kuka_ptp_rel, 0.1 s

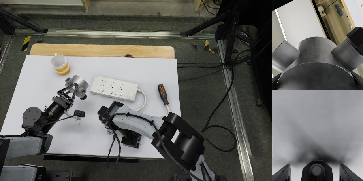R joints 58 123 86 -75 6 -16, 173 -63 16, -12 -39 -91, 97 -26 -2, 56. L joints -7 87 10 76 23 112, 336 205 153, 87 -50 -2, 17 34 -93, 72. Camera 15 -43 832, 43 0 -90, 3 -100 1

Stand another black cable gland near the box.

R: PTP_REL {A1 -0.37, A2 -3.48, A3 -3.96, A4 4.17, A5 -0.86, A6 -0.82}
R: GRIP(56.1)
L: GRIP(55.0)
